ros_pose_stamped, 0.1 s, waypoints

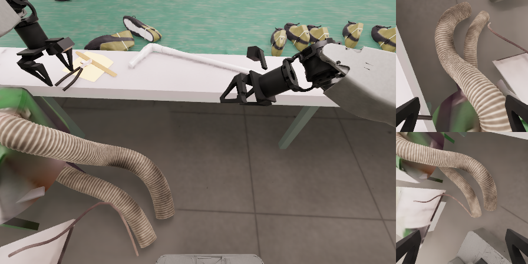R 525 -39 170, 16 70 -70, 40 -69 -60, 89. L 646 489 150, -23 -15 -96, -94 27 18, 89. Base. Head 0 57. Camera 161 62 565, 55 -1 -84, 0 -100 1
right_pose: {position: {x: 0.5252, y: -0.0394, z: 0.1697}, orientation: {x: -0.907, y: -0.162, z: -0.154, w: 0.358}}
right_gripper: {position: 0.0892}
left_pose: {position: {x: 0.6460, y: 0.4886, z: 0.1498}, orientation: {x: 0.603, y: -0.786, z: -0.010, w: 0.137}}
left_gripper: {position: 0.0895}
base: {forward: 0.0000, left: 0.0000, turn_left: 0.000}
head: {pan: 0.000, tilt: 0.996}

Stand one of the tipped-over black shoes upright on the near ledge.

right_pose: {position: {x: 0.5248, y: -0.0402, z: 0.1695}, orientation: {x: -0.906, y: -0.161, z: -0.159, w: 0.358}}
left_pose: {position: {x: 0.6460, y: 0.4886, z: 0.1498}, orientation: {x: 0.607, y: -0.783, z: -0.004, w: 0.137}}
left_gripper: {position: 0.0894}
base: {forward: 0.0167, left: -0.0104, turn_left: -0.005}
